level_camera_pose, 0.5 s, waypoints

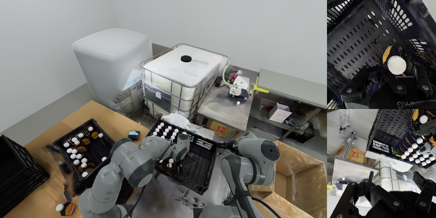R 395 730 378, 0 87 50, -100 -2 5, 87. L 183 1101 395, 8 98 -19, -92 1 -38, 54. Camera 1228, 2 73 68, 100 -3 0
R599683345500587550400498505087 L546775349508598481408501462054

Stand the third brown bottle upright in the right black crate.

L546766349509598481408501462060
